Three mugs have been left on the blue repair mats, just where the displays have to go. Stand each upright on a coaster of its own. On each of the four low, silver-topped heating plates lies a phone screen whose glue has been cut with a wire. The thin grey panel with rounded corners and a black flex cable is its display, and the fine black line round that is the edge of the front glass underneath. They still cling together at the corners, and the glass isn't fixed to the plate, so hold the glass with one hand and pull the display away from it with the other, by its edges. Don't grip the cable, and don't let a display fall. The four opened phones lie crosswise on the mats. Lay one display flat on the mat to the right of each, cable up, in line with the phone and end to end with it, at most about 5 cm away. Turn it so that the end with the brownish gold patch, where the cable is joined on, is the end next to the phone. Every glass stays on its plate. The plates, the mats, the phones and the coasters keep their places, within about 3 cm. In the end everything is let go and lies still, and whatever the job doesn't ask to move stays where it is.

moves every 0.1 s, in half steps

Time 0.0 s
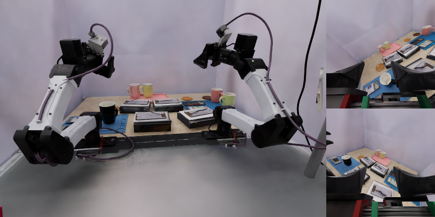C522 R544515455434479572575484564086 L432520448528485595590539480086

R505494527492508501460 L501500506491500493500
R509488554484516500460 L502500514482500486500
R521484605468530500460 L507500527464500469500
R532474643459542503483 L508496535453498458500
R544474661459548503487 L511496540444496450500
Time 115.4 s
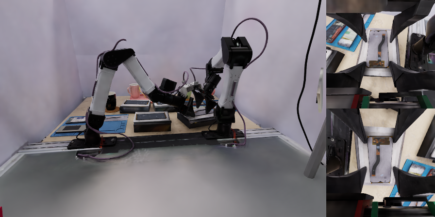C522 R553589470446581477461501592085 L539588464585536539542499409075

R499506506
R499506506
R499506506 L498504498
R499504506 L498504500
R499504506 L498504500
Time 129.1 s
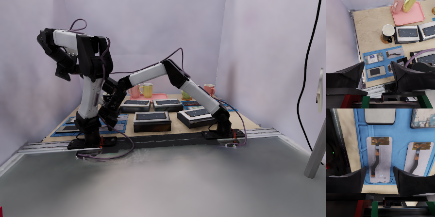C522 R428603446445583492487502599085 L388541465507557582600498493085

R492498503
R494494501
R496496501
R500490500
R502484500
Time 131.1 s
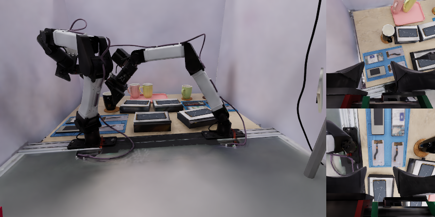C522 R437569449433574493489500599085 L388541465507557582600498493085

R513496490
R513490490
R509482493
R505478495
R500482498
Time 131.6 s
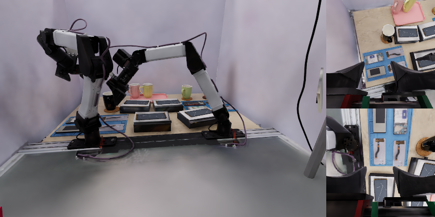C522 R439569448434575491488501599085 L388541465507557582600498493085

R498494500
R498504500
R500510500
R500508500
R500508500
R500508500
R500508500
R500508500
R500508500
R500508500
R500508502
R500508502
R500508502
R500508500
R500508500
R500508500
R500506502
R500506500
R500506500
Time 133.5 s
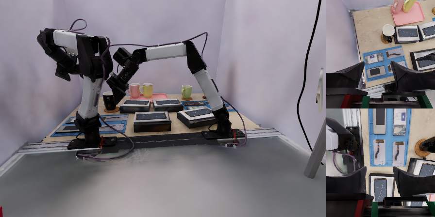C522 R439567448433574491488501599085 L388541465507557582600498493085

R500504500
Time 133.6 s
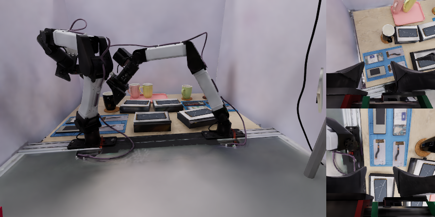C522 R439567448433574491488501599085 L388541465507557582600498493085

done
